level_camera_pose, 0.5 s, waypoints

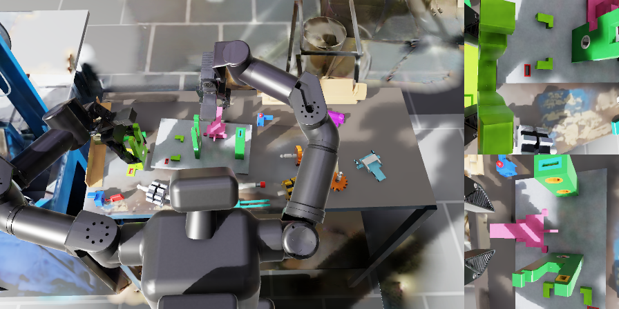R -59 1081 856, 1 97 26, -100 -1 9, 49. L -320 1193 736, 49 87 -5, -10 0 -100, 72. Camera 1276, 0 85 52, 100 0 0
R485770464501597526400499509049 L420798434549587495490500400072

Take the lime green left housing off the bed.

R485770464502597525400500510050 L415802429549587495490500400058
